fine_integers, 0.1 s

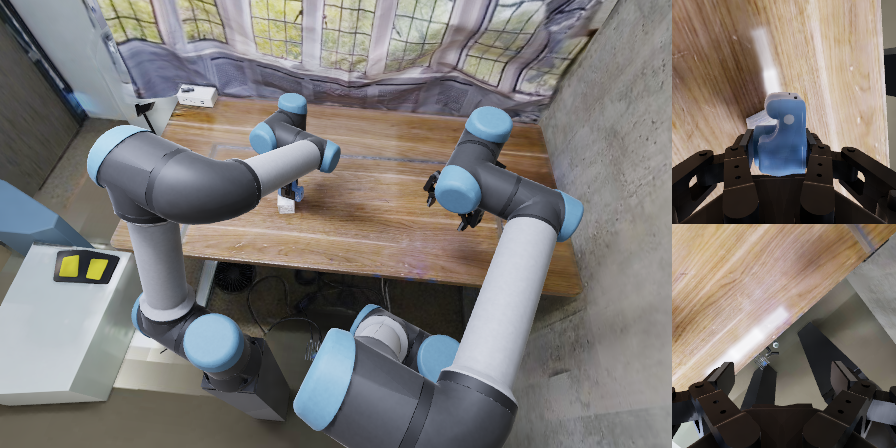R 324 -252 316, -1 0 -100, -68 -73 1, 85. L 524 168 107, -22 6 -97, -94 25 23, 40. Camera -193 -15 1067, 53 3 -85, 9 -100 2
32354,-25152,31591,29212,-11437,-127,8496,52412,16831,10729,18191,-23720,-2733,4002

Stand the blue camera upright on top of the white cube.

32353,-25151,31587,29213,-11438,-127,8497,52292,19077,8627,18018,-23505,-3135,7
